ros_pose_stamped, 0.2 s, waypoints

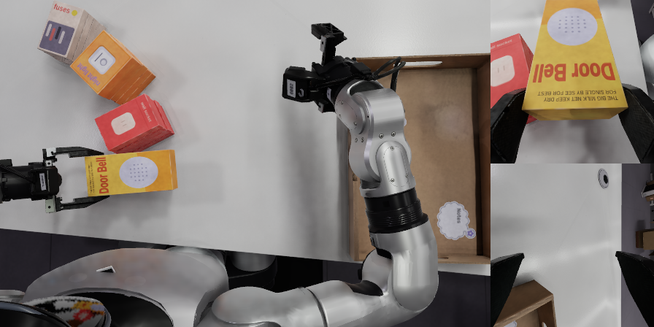R 343 -215 136, 63 37 -69, 76 -8 65, 77. L 174 116 105, 12 -82 -55, -99 -8 -10, 61. Camera 147 -198 740, 7 13 -99, 1 -99 -13
right_pose: {position: {x: 0.3431, y: -0.2147, z: 0.1364}, orientation: {x: 0.629, y: 0.669, z: 0.380, w: 0.110}}
right_gripper: {position: 0.0772}
left_pose: {position: {x: 0.1738, y: 0.1158, z: 0.1054}, orientation: {x: 0.631, y: -0.616, z: 0.375, w: 0.288}}
left_gripper: {position: 0.0612}

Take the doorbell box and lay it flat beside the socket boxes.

right_pose: {position: {x: 0.3402, y: -0.2176, z: 0.1313}, orientation: {x: 0.634, y: 0.668, z: 0.375, w: 0.104}}
right_gripper: {position: 0.0778}
left_pose: {position: {x: 0.1610, y: 0.1432, z: 0.0610}, orientation: {x: 0.640, y: -0.589, z: 0.360, w: 0.335}}
left_gripper: {position: 0.0442}
